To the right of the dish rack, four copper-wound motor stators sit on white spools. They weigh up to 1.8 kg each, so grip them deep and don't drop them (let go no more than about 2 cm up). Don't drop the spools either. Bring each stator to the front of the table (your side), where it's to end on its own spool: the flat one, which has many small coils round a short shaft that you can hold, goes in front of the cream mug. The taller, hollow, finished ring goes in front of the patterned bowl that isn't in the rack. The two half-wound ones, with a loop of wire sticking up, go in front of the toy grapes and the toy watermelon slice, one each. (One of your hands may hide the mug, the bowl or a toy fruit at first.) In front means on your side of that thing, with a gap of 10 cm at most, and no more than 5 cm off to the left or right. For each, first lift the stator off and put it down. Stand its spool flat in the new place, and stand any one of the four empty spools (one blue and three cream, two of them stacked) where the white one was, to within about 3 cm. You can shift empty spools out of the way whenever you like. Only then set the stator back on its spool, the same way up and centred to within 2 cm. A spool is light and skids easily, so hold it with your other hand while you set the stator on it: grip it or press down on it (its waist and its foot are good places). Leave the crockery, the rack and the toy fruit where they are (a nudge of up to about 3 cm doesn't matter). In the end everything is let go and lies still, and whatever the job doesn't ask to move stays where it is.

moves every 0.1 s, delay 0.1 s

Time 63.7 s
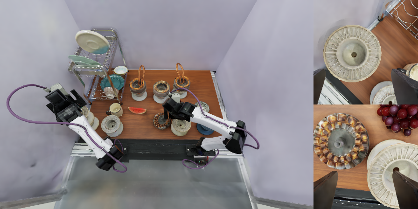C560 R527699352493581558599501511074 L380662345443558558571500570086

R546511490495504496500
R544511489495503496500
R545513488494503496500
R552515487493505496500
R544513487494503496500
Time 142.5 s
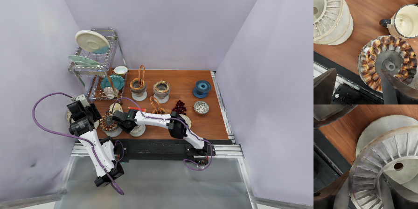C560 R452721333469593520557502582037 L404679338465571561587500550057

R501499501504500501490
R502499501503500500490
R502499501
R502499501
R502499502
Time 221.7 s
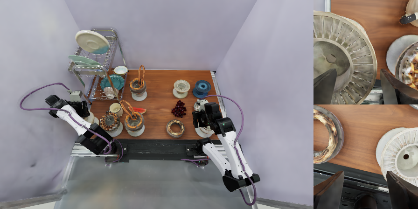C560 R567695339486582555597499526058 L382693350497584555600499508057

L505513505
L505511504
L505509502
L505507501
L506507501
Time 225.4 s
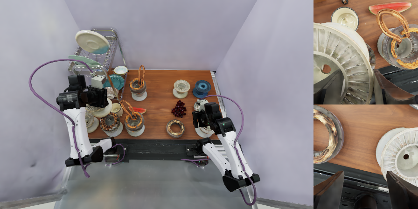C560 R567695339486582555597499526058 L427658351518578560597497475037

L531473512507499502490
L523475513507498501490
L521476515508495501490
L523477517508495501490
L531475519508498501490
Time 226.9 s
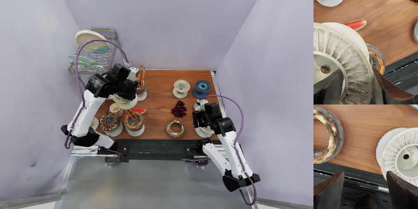C560 R567695339486582555597499526058 L467650359528579554590498456037

L531491529508502498490
L538491532508504498490
L532490530509503497490
L533495531508504497490
L532498530507505497490
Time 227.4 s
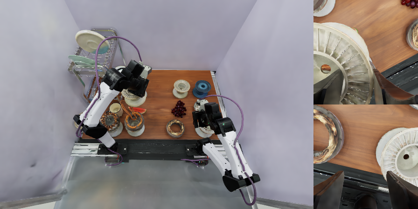C560 R567695339486582555597499526058 L479654365529582550587499451037

L537501532506507497490
L533498529507506497490
L533502529507507497490
L532503528508508497490
L535506531508508497490
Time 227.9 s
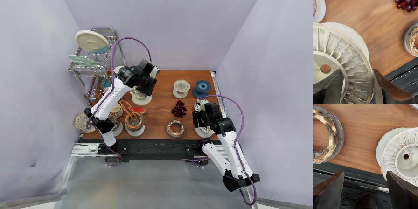C560 R567695339486582555597499526058 L489661371530584545584499447037

L530503528508507497490
L531508529507507497490
L531509530508507496490
L533512532508508496490
L528510528508507496490
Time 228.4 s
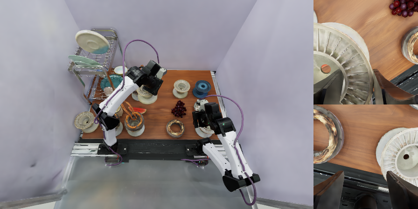C560 R567695339486582555597499526058 L497669377533585542580498441037

L527517528507507497490
L527520529507507498490
L529523532508508497490
L526516530508506497490
L524519530507507497490
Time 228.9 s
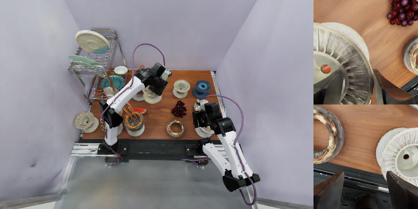C560 R567695339486582555597499526058 L505680383536585539576498435037

L524518532508507496490
L526522536508508496490
L521517532508506497490
L520520534507506497490
L519519536508506497490
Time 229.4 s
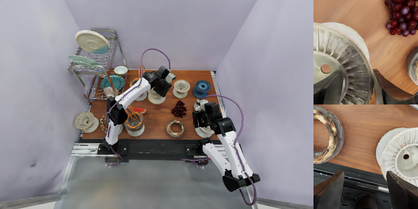C560 R567695339486582555597499526058 L512692389538586535571497429037

L520521540508506496490
L516515536508505496490
L516516537508505496490
L516513537509505495490
L518514539509506495490
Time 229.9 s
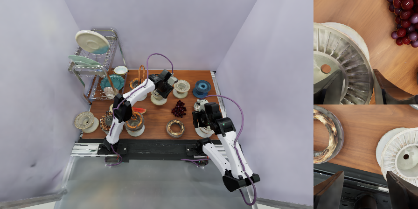C560 R567695339486582555597499526058 L516704394538587531567497426037

L516509536509505495490
L513507533509504496490
L510502529509503495490
L510499528510502495490
L509500527509502495490
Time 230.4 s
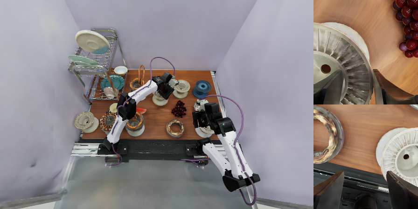C560 R567695339486582555597499526058 L520716399540587528563496422037

L507503525508501496490
L505504522507501497490
L503504520506501498490
L502504519506501498490
L501505518506500498490
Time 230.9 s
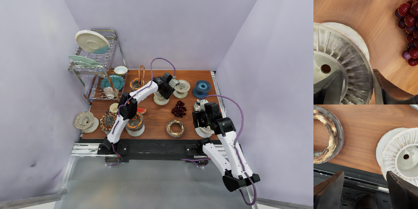C560 R567695339486582555597499526058 L521719401541586529562497421037

L501505518506500498490
L501503517506500498490
L500502515505500498490
L499502514505500499490
L498501513504500499490
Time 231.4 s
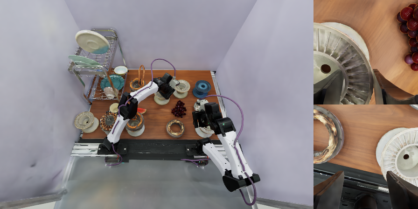C560 R567695339486582555597499526058 L522720402543585531561498421037

L498501512504500499490
L497501512503500499490
L497500511503500499490
L497500509
L499500506
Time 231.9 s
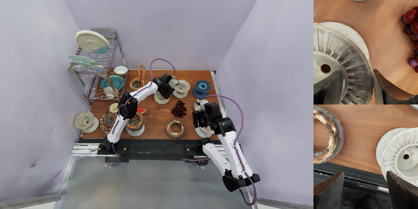C560 R567695339486582555597499526058 L522720404543584532561499421037

L502499503
L504499501
L504499500
L503499501
L502499501
L501499501
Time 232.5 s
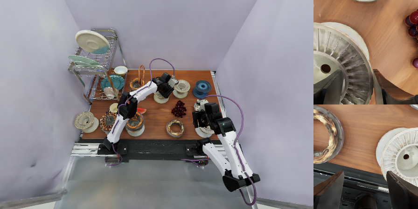C560 R567695339486582555597499526058 L521721406543584533561499421037

hold
hold
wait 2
R494507503499496500500 L500499501500499500522
R488513505498492500500 L500499501500499500522
R479523509496485499500 L500488501500499500521
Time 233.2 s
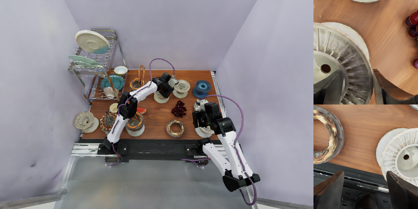C560 R566695339485582556596499527058 L521720406544583533561500421046

R473535511493480497500 L499478499
R478533509493483497500 L499477498
R477532511495482497500 L496468495
R476530512497481498500 L492465491497499503500
R477528510498482499500 L491469489496499503500
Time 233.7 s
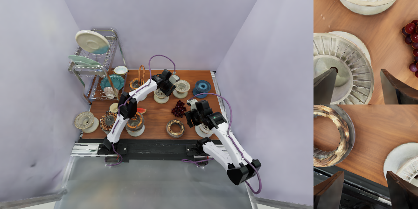C560 R558704343477586546589499546058 L523712408546581537561501421057

R476530510497481498500 L483472479496498502500
R476531510496481498500 L475479468496498503500
R478530509497482498500 L471481463495498503500
R482525506497484498500 L471464463500497498500
R486521504498487499500 L474453465504497495500
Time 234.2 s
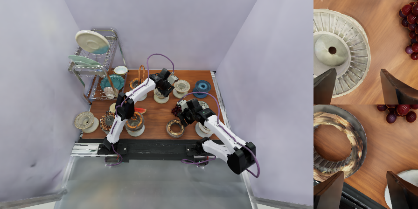C560 R549714347471589536577500564058 L517708402542584534562500421057

R487519503498488499500 L471456462504496494500
R491516500498491499500 L480464472504496495500
R495513497498494499500 L481470472503496495500
R499510494498496499500 L480476470502496495500
R502510493497497499500 L473480461501497496500
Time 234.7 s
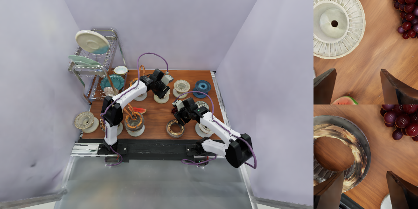C560 R545717350468589533570499572058 L508697392545581539564501423057

R503510492497498499500 L479478468501497496500
R503511492497498499500 L481472469503497495500
R503509492497499499500 L480474469503497495500
R502505495 L473482460501497497500
R500501498 L478484466500498497500
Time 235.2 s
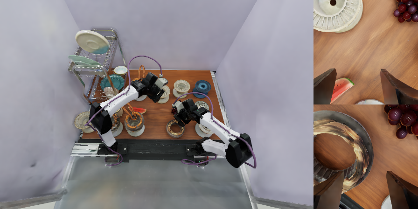C560 R545719349468589531568500573058 L499692382546579541565501424057

L479481466501498497500
L477484464500497497500
L471488458499497498500
L476489464499497498500
L474488464499497498500
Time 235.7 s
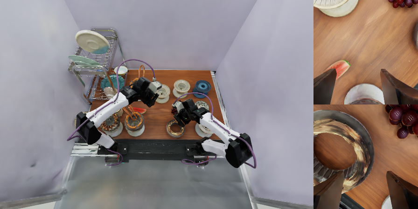C560 R545719349468589531568500573058 L492687372548576544566501425057

L473491462498497499500
L468496455497497500500
L473496461496498501500
L473495462497498500500
L474498465496497501500
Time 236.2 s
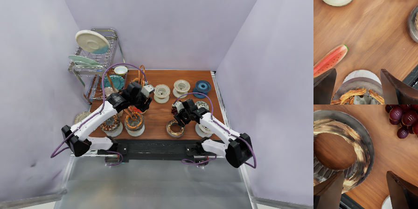C560 R545719348468590531568500573058 L482679361551571549568502427057

L473503464495497502500
L475502466495497502500
L479503471496498502500
L481505475495498502500
L483508478495498503500
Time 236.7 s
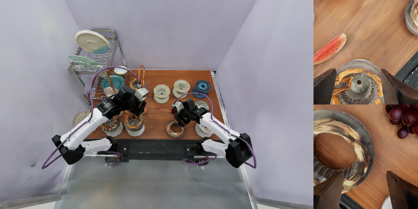C560 R545719348467590531568500573058 L476676352552569551569502427057

L485508480495498502500
L486508481495498502500
L487507481495498502500
L487506481495498502500
L487506482495498502500
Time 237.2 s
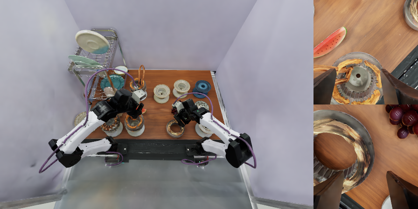C560 R545719348467590531568500573058 L473675349552569551569501428057

L489507484495498502500
L491508486496499502500
L493508488496499502500
L493509489496499502500
L493508490496499502500
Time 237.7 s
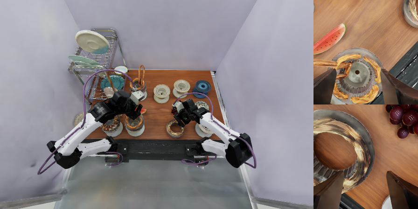C560 R545719348468590530568500573058 L471675347552568551570501428057

L493508490495499502500
L494507491496499502500
L497505494497499502500
L499504497
L499502499
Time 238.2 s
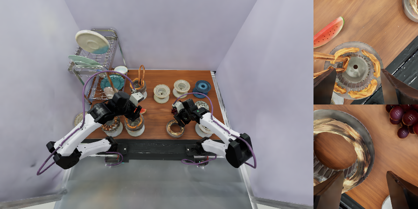C560 R545719348468590530568500573058 L470676345550571549570500429057

hold
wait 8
R499508500499500499500
R498516500498500498500
R497528501497500496500
R496533505497500496500
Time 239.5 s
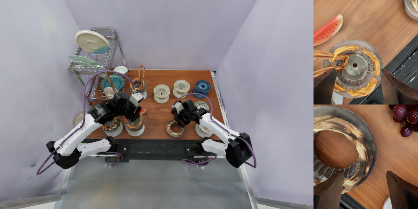C560 R545722347468591528568501574058 L470677344549572549571500429057

R495528508498501497500
R495523510500501498500
R494518512
R495517511502501499500
R496516509
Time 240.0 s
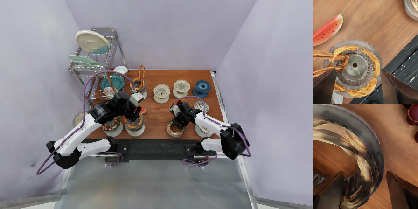C560 R545732346473594522567502574058 L470677344549572549571500429057

R496513509501501499500
R496508508
R497508508
R498508507501501499500
R498510506
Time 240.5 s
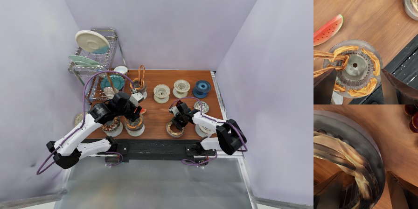C560 R544736347474594522568502574058 L470677344549572549571500429057

R499512505
R499509505
R499506505
R499503505
R500503504
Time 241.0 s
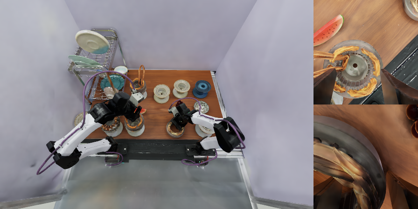C560 R544739348474594522568501574058 L470677344549572549571500429057

R500503504
R500503504
R500502503
R500501503
R500501502
